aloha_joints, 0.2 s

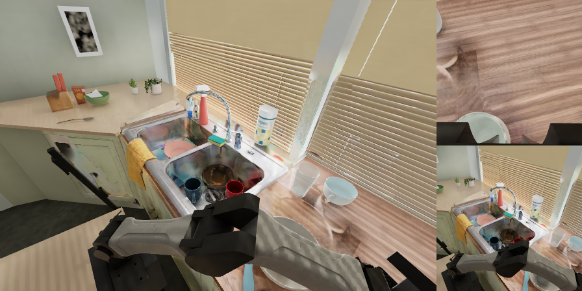R joints -55 152 130 -30 -29 -30, 408 -466 71, 72 -16 -68, -24 -97 -2, 31. Camera 47 -316 611, 53 60 -59, 77 -64 5
[-0.956, 2.647, 2.270, -0.522, -0.514, -0.522, 0.42]

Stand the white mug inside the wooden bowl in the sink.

[-0.948, 2.643, 2.235, -0.483, -0.493, -0.508, 0.43]
